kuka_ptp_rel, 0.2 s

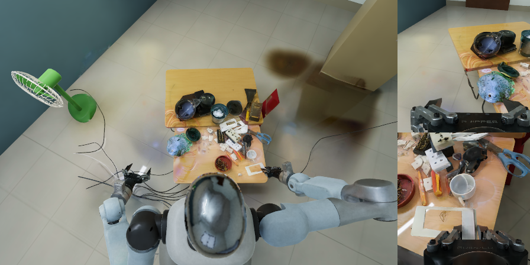R joints 65 11 -158 108 86 8 2, 312 -370 72, 46 30 -84, 33 -93 -15, 27. L joints 108 -79 -72 -135 -16 34 41, 301 335 244, 78 -20 -59, -25 -97 0, 104. Camera 4 32 1358, 40 -1 -92, -2 -100 0

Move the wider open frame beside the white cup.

R: PTP_REL {A1 0.29, A2 -0.06, A3 -0.85, A4 0.12, A5 -0.25, A6 0.54, A7 0.19}
R: GRIP(14.7)
